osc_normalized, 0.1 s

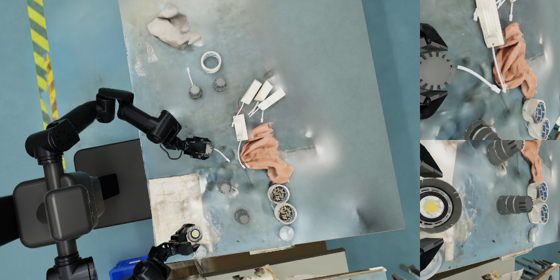R 393 -275 74, 71 4 -71, 6 -100 0, 85. L 525 102 63, 67 -25 -70, -34 -94 0, 60. Camera 536 85 1464, 1 4 -100, 98 -20 0

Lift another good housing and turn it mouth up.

[0.004, -0.002, 0.011, -0.006, -0.007, 0.001, -0.62, -0.002, -0.001, 0.000, 0.000, 0.000, 0.000, 0.30]
